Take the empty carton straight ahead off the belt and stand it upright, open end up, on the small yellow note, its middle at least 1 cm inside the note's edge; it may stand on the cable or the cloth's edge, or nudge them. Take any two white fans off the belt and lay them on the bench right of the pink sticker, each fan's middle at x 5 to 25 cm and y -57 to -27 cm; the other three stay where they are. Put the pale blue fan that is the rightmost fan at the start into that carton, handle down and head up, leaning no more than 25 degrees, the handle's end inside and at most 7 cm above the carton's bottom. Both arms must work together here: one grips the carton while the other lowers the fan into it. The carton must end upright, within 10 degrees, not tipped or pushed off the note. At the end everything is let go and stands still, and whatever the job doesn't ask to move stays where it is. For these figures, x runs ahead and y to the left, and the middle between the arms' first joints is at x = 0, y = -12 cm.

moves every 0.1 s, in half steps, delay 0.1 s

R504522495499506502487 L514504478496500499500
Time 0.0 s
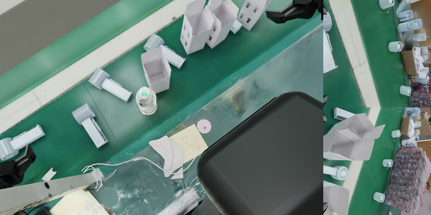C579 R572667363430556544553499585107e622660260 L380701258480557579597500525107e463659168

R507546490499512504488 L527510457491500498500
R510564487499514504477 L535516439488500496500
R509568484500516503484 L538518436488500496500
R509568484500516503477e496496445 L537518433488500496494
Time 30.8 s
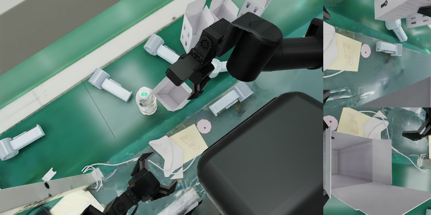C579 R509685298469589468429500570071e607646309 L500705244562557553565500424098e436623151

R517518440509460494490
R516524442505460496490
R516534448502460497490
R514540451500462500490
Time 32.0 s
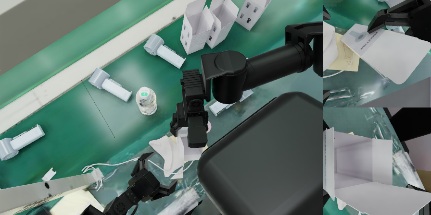C579 R516705266502590457400498491071e598646311 L500705244562557553565500424098e436623151

R500500500500500500490
R500500500500500500490
R506508492496488499490
hold
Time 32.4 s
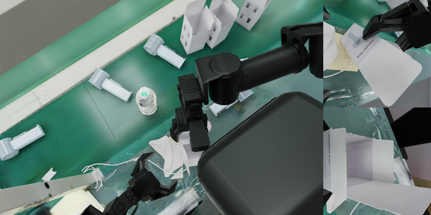C579 R517706264505590456401498483071e596647311 L500705244562557553565500424098e436623151

hold
hold
hold
R502482504495500496490
R505462504490498493490
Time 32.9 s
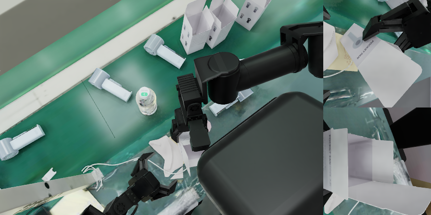C579 R517706264507589454402498482070e595647312 L500705244562557553565500424098e436623151

R504470508482490494490
R505486506475484494490
R507500510474482491490
R507502510473480493490e462488514
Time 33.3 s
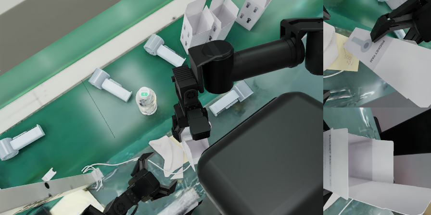C579 R519701264516580442404500474070e593645313 L500705244562557553565500424098e436623151

R507502510474482491490e456488515
R508504513476480489490
R510504507474480488490
R508506506477482488490
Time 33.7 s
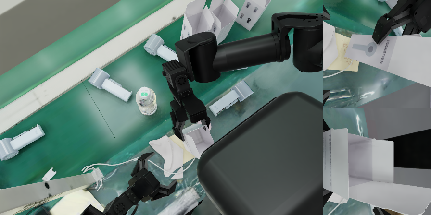C579 R521700266530566431409499460070e584645314 L500705244562557553565500424098e436623151

R505516504484488491490e452492504
R502522501492492494490e458484509
R505522506498494496490
R503516502497496498490
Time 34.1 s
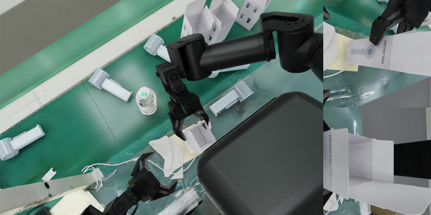C579 R522703267539556427412499452070e576644314 L500705244562557553565500424098e436623151

R503514500
R502514497e477484511
R504514495e476478515
R505512506
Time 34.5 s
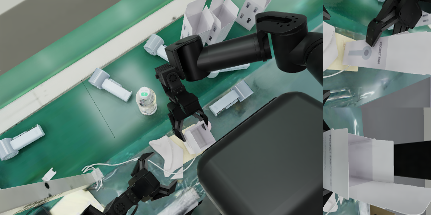C579 R522706266540555426412499452070e573644314 L500705244562557553565500424098e436623151

R503512502
R501508498
R501504496e485488506
R502504497e488488506
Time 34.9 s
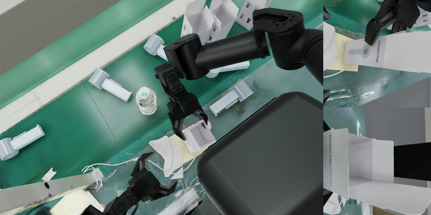C579 R522707267540555427412499452070e571642315 L500705244562557553565500424098e436623151

R502502504
hold
hold
hold
R503502500500498497524
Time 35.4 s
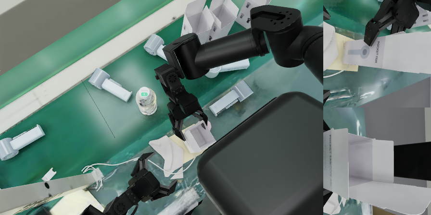C579 R522707267540555427413499452070e570641315 L500705244562557553565500424098e436623151

R503500500500498497524
R501500498500500500521
R501500498500500500507
hold
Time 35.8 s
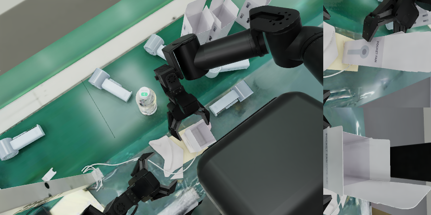C579 R522707267541554427413500451093e569641315 L500705244562557553565500424098e436623151

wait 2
R491496523
R481488546
R478486553505512504500
R485490551506522505500e517468530
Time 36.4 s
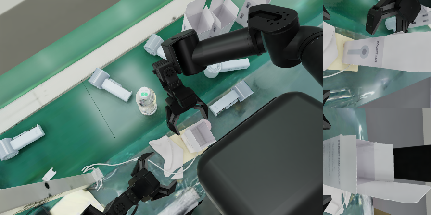C579 R520706272541555427412500452093e569640316 L500705244562557553565500424098e436623151

R499494549508530503500e544462538
R505496546510534503500
R508498543512536504495
R506498542510536503495
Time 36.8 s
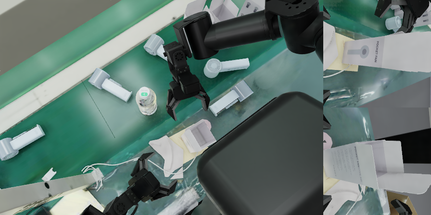C579 R519705281522560423404500473093e577634322 L500705244562557553565500424098e436623151

R500498540510536503495
R499500539512536501500
R495502536512536501500
R493504537512536501500
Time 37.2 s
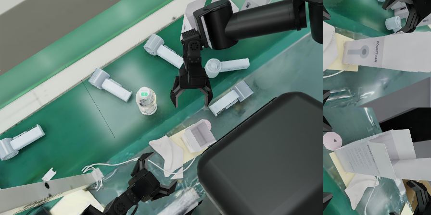C579 R519706289501566425400500499088e590629325 L500705244562557553565500424098e436623151

R491504533510536500500
R491504533511536498500e549494494
R489504532510536497495e546496492
R489506529508536499495
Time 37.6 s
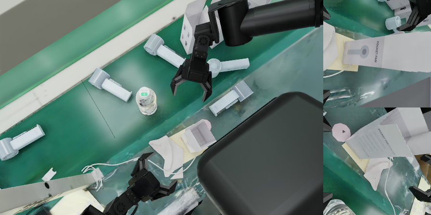C579 R517707297482573433403500526088e600626325 L500705244562557553565500424098e436623151

R490506530510536497495
R490504530508536496500
R490504530508536496500
R490506530509536494500
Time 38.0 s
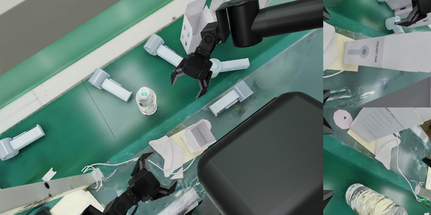C579 R514709304468577445414500551083e606624325 L500705244562557553565500424098e436623151

R491506528508536493500
R490506527506536495500
R490506530508536493500
R490506530506536492500
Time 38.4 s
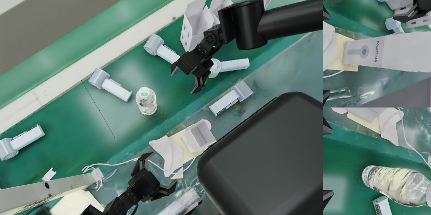C579 R512710310459582461431500572083e609623324 L500705244562557553565500424098e436623151

R489504529506536492495e504516491
R489506529506536492495e500520490
R487506525503536492495
R487506528503534492500
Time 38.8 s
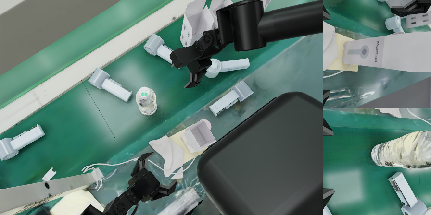C579 R510712318456587477453500588078e609625323 L500705244562557553565500424098e436623151

R486504529503534492500
R486506529503536492500
R487506530503536490500
R487506530502536491500
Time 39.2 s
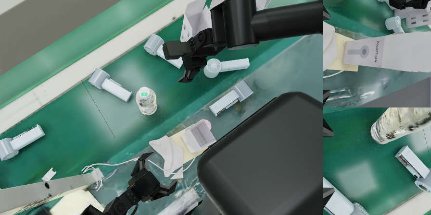C579 R508713324458590491478500597077e605629322 L500705244562557553565500424098e436623151

R485504531502536491500
R487508530500536490500
R485508531499536492494e461544479
R486508532497538490494e461544476
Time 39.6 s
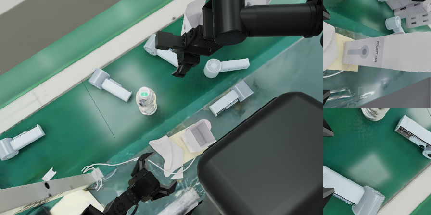C579 R506714331464593503504499600076e598635321 L500705244562557553565500424098e436623151

R487508528494538491495
R486508529496538492500
R487508530496538492500
R491508523495534494500
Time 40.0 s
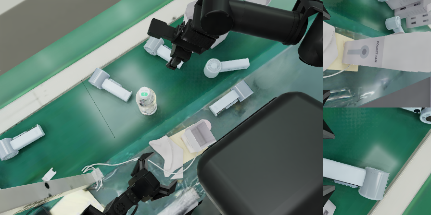C579 R504716338472596510530499595071e590642317 L500705244562557553565500424098e436623151

R492506517496522495500e474500501
R493506512495518496500e481490509
R497504520499518494500
R497502518498516496500
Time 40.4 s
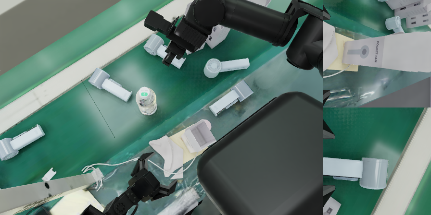C579 R503717342478597512546500589071e584643316 L500705244562557553565500424098e436623151

R494502511497514498500
R496500509498508499500
R495500506498508499500e496486512
R496500509500510497500e495484514
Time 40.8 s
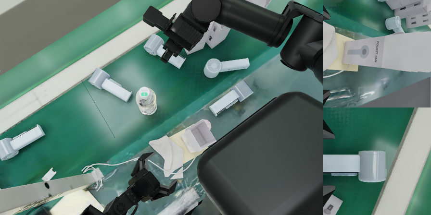C579 R501718343481597512553501585071e581643315 L500705244562557553565500424098e436623151

R502502517501510496500
R499502512500510497500
R498502506
hold
